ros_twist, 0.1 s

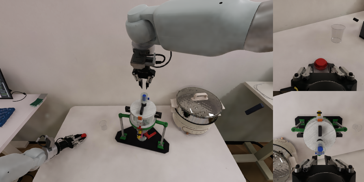R 572 -34 456, 26 -6 -96, 25 97 1, 20. L 579 385 9, 71 -49 -51, -57 -82 0, 36. Camera 100 -9 833, 76 2 -65, 2 -100 -1

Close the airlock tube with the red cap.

right_twist: {linear: {x: 0.000, y: 0.000, z: 0.000}, angular: {x: 0.00, y: 0.00, z: 0.00}}
right_gripper: {position: 0.020}
left_twist: {linear: {x: 0.008, y: -0.002, z: 0.025}, angular: {x: -0.02, y: -0.02, z: -0.01}}
left_gripper: {position: 0.000}
